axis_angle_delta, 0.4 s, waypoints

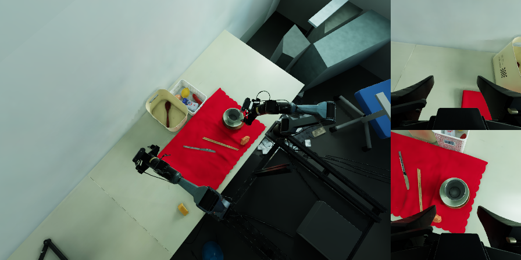R 228 -199 183, 36 8 -93, 26 -97 2, 94. L 505 363 202, 66 9 -74, 13 -99 -1, 100. Camera 195 311 1376, 16 -20 -97, -77 -64 1

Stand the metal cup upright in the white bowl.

done
